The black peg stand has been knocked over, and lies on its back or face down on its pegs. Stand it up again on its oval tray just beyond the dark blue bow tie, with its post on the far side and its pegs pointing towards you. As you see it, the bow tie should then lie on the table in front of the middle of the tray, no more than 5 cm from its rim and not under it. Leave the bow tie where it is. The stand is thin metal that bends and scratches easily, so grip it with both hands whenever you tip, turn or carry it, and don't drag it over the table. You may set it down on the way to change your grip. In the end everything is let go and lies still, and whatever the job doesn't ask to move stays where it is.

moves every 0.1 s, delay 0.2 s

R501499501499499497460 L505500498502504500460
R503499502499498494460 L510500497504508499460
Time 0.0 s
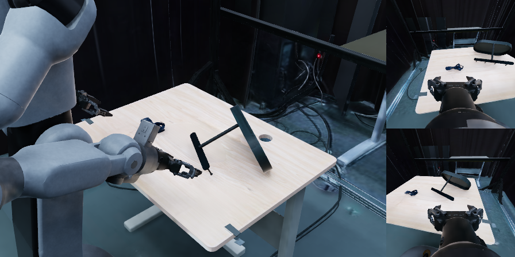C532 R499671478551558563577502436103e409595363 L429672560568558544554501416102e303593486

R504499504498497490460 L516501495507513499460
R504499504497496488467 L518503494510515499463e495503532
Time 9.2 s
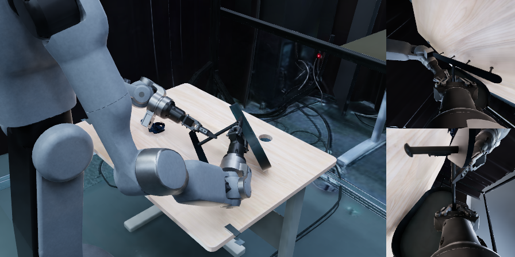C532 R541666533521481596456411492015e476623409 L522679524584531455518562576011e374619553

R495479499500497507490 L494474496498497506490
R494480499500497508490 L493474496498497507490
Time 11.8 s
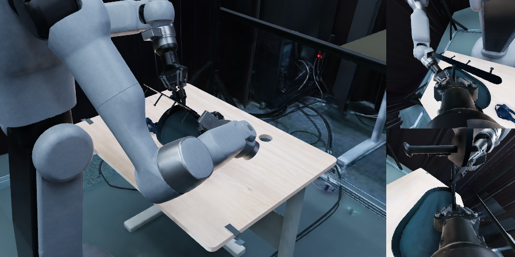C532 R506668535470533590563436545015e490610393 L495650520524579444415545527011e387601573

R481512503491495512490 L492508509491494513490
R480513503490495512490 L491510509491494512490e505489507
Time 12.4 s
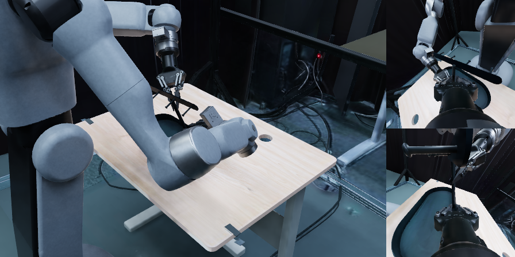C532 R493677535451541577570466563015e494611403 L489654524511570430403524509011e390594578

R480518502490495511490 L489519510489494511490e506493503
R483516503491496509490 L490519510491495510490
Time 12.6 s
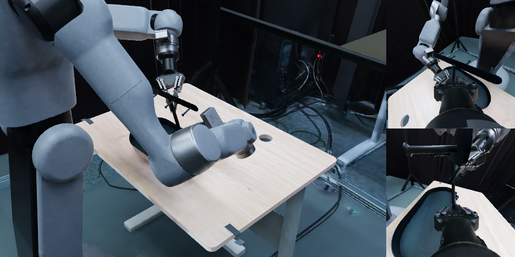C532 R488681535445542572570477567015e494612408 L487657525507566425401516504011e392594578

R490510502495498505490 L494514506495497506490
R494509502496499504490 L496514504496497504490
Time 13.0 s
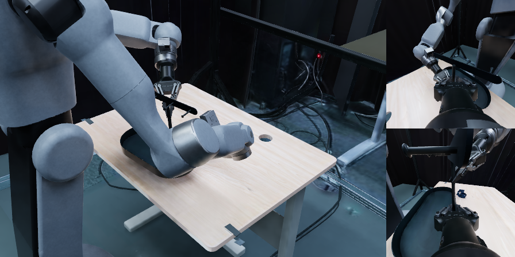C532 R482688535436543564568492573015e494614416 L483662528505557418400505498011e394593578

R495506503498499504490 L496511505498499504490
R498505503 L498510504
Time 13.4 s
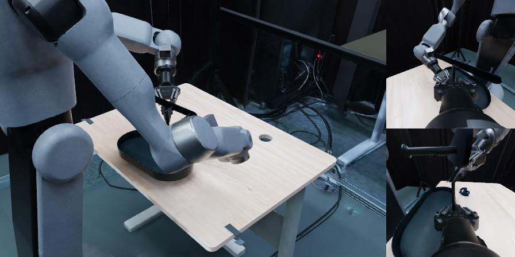C532 R479692534433543561567499574015e494615421 L482667529504554416400500495011e397591578

R500504502 L498510501500499501490e507490504
R500503504500500501490 L498509503
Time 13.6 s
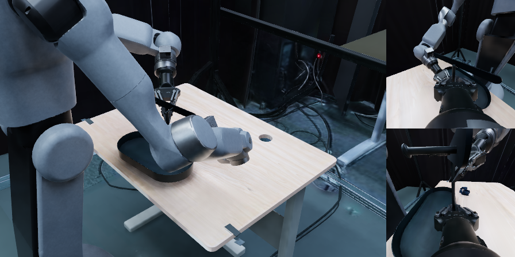C532 R479694534433543561567500574015e493616422 L482668529504553415400500495011e398591578

R500502503 L499507503
R501499502 L499505502
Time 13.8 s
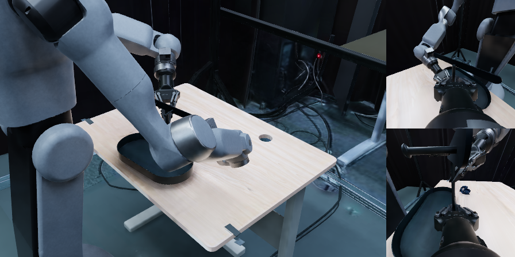C532 R479696534433543560567500574015e493616423 L482670529504553415400500495011e399589579

R501498502 L499503501e503496501
R500497502 L499502501e503496501
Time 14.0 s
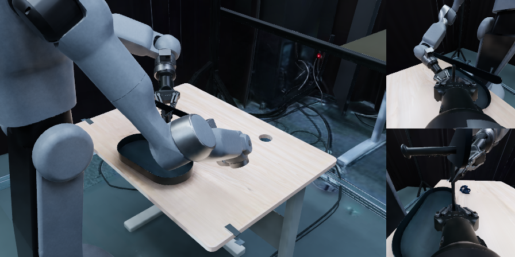C532 R479696534433543560567501574015e493616424 L482670529504553415400500495011e399589578

R501496503 L499502502
R501496503 L499502502
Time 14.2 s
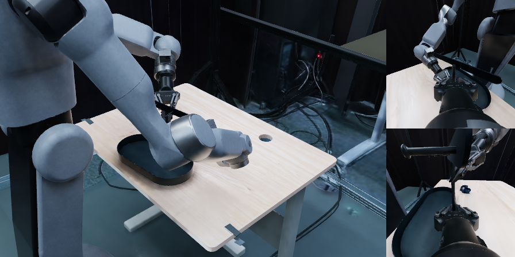C532 R479697534433543560567501574015e493616424 L482671529504553415400500495011e400588579

R500496502 L499502501
R500497502 L498502501
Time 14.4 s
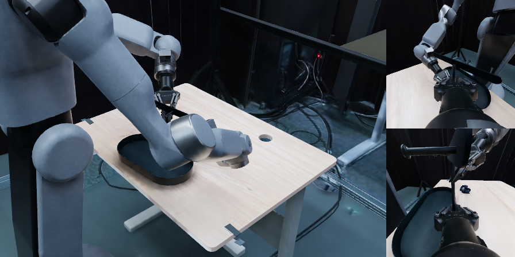C532 R479697534433543560567501574015e493616424 L482671529504553415400500495011e400588579

R500497502 L499502501
R499500501 L498504500
R499502501 L497507499
R498505500 L497510499
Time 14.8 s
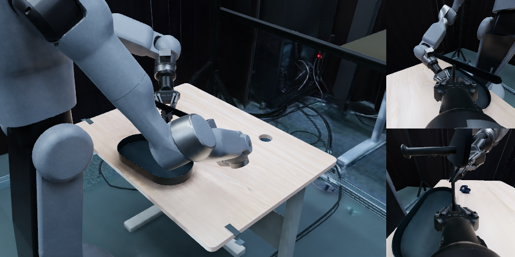C532 R479697534433543560567501574015e493616424 L482671529504553415400500495011e400588579

R497506499 L496511499500500502490e506496500
R497506499 L496511498e507495501
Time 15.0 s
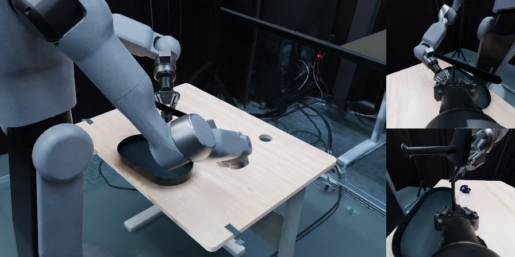C532 R479697534433543560567501574015e493616424 L482671529505553415400500495011e400588579

R497506501501500501490 L496511500
R498503502 L496508500
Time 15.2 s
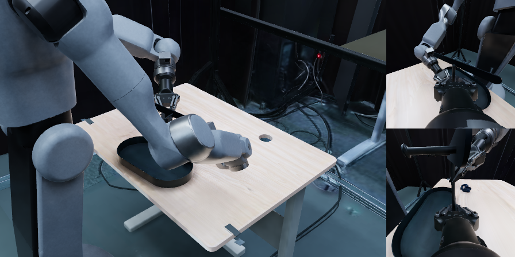C532 R478699533433543560567501574015e492616425 L482673528504552415400499494011e401588578

R500500500 L500500500500500500490
hold
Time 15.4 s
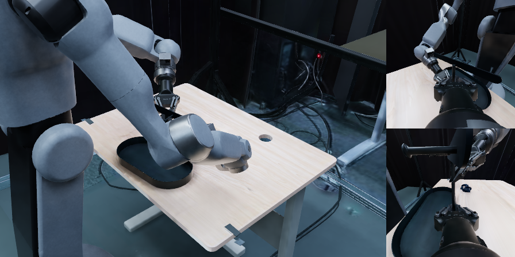C532 R478699534432542560567500574016e492617426 L482673528504552415400499495011e402587578

hold
hold
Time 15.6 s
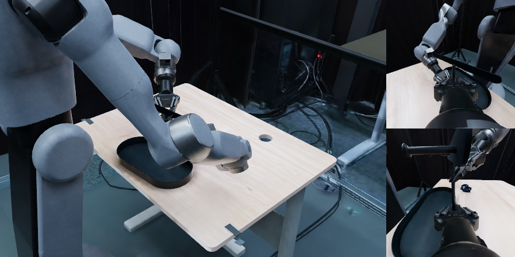C532 R478699534432542560567501574015e492617426 L482673528504552415400499495011e402587578

hold
R500500500500500500525 L500501500500500500526
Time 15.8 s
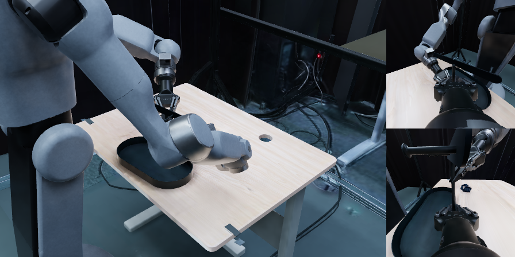C532 R478699534432542560567501574015e492617426 L482673528504552415400499495011e402587578

R500500500500500500525 L500501500500500500526
R500502499500500500521 L500500499500500500521
R500504497499500500507 L501498498500500500507
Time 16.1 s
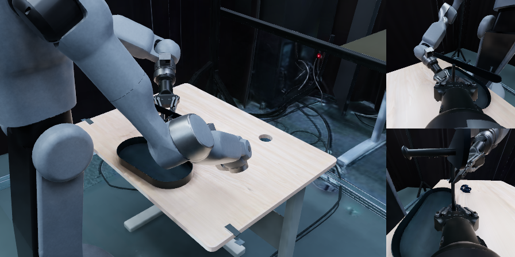C532 R478698534432541561567500574026e492617426 L481674529504553415400499494022e402587578

R500504498 L501498498
R499503498
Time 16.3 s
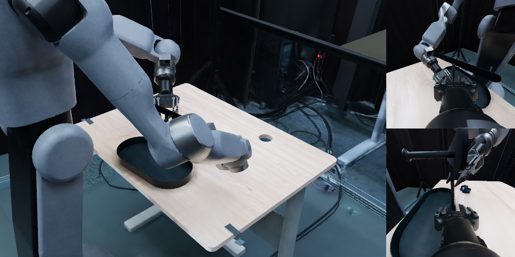C532 R478698534432541561567500574038e492617426 L481674528504553415400499494035e402587578

R499502499
hold
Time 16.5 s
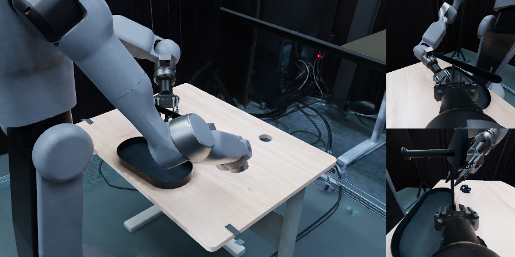C532 R478699534432541561567500574039e492617426 L481674528504553415400499494036e402587578

R506497494 L498499511
R512493488 L495499522
R516488487500503499500 L484506523501501499500
